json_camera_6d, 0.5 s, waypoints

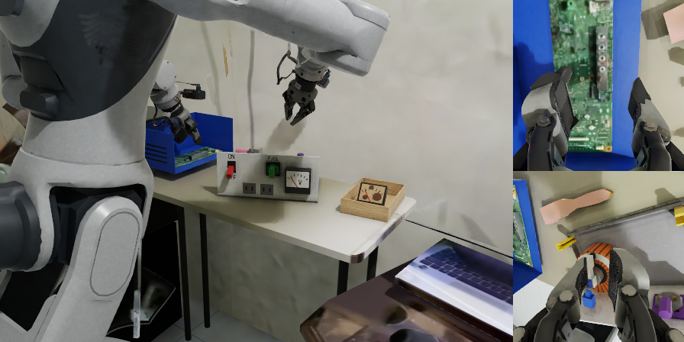R 99 -142 1241, -22 70 68, 78 54 -31, 20. L -198 -96 1368, 31 66 68, 81 19 -55, 50. Camera 445, 0 -95 -32
{"right": {"position": [0.099, -0.142, 1.241], "rotation": [0.582, -0.462, 0.670, 0.783, 0.542, -0.306], "gripper": 0.020}, "left": {"position": [-0.198, -0.096, 1.368], "rotation": [0.496, -0.726, 0.477, 0.811, 0.190, -0.553], "gripper": 0.050}}

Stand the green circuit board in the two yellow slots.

{"right": {"position": [0.099, -0.144, 1.241], "rotation": [0.582, -0.460, 0.671, 0.782, 0.543, -0.305], "gripper": 0.020}, "left": {"position": [-0.193, -0.078, 1.382], "rotation": [0.502, -0.721, 0.479, 0.806, 0.188, -0.561], "gripper": 0.031}}
